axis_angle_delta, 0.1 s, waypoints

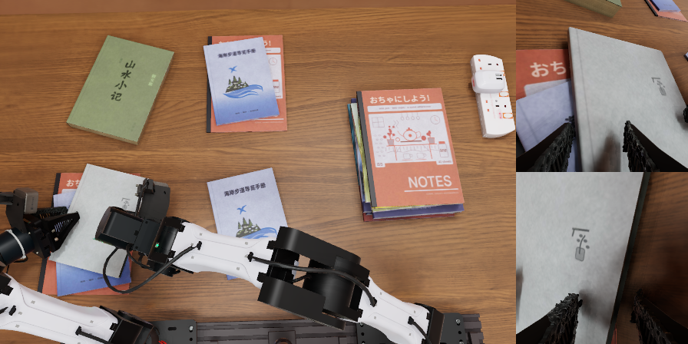R 220 280 28, 35 47 -81, -4 -86 -51, 37. L 245 417 32, 60 -61 -52, -41 -79 45, 37. Camera 32 35 897, 32 -1 -95, -3 -100 0

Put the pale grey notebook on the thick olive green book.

right position: -0.8 1.9 1.4; rotation: 0.89 -0.44 0.09 0.8; gripper: 3.6
left position: -0.8 -1.1 -0.3; rotation: -0.15 0.84 -0.51 2.8; gripper: 3.6
